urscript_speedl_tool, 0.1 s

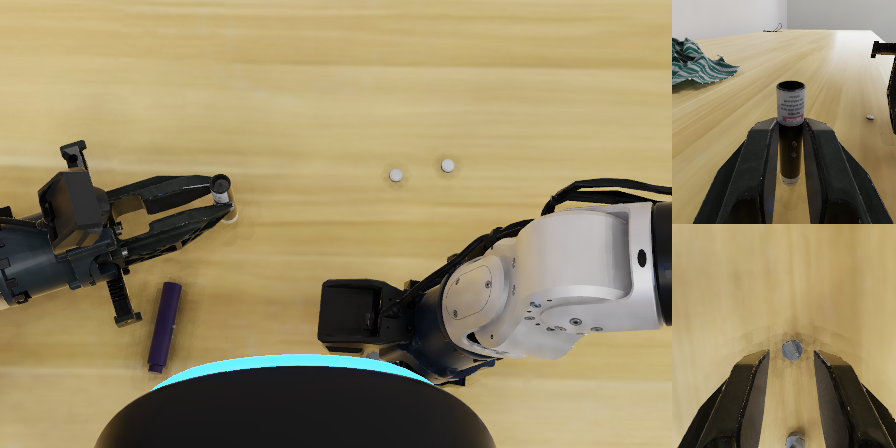R 40 815 167, -37 93 2, 9 2 100, 23. L -66 773 257, 95 -1 32, 32 -1 -95, 12. Camera 842, 1 95 30, 100 -1 0

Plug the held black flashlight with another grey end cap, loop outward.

speedl(in_tool([-0.010, 0.000, 0.033, 0.00, 0.00, 0.00]), a=5) # right
rq_move(182) # right
speedl(in_tool([0.000, 0.000, 0.000, 0.00, 0.00, 0.00]), a=5) # left
rq_move(255) # left
